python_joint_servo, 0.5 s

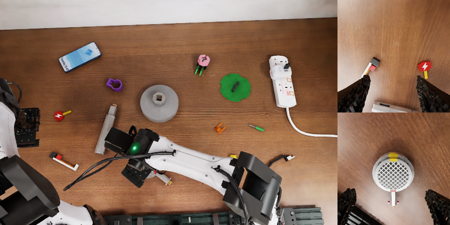R joints 62 113 87 -61 1 13, 180 94 80, 4 5 -100, 76 -65 0, 93. L joints 30 101 78 -62 -6 -64, 282 438 115, 2 13 -99, 100 8 3, 67. Camera 33 24 906, 35 0 -94, -4 -100 -1
right.servo_j([1.089, 1.979, 1.523, -1.063, 0.013, 0.226])
right.gripper.move(0.093)
left.servo_j([0.526, 1.761, 1.356, -1.079, -0.099, -1.117])
left.gripper.move(0.067)

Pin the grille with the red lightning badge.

left.servo_j([0.441, 1.985, 1.570, -1.128, -0.037, -1.387])
left.gripper.move(0.068)
